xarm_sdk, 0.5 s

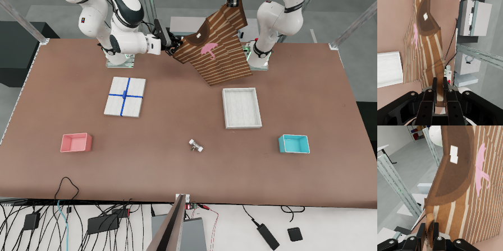R 167 -31 345, -51 73 -46, 86 40 -33, 15. L 215 181 591, -40 6 -91, -92 -3 40, 12. Camera 872 33 1034, -31 -1 -95, -2 100 0
right.set_servo_cartesian([166.6, -30.5, 344.6, -143.9, -55.6, 83.8])
right.set_gripper_position(145)
left.set_servo_cartesian([214.7, 181.3, 590.9, 156.4, 3.9, -89.7])
left.set_gripper_position(112)

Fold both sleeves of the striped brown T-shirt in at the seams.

right.set_servo_cartesian([160.0, -84.4, 392.0, -121.9, -36.8, 77.4])
right.set_gripper_position(4)
left.set_servo_cartesian([177.9, 186.7, 564.2, 147.4, -11.1, -88.1])
left.set_gripper_position(0)
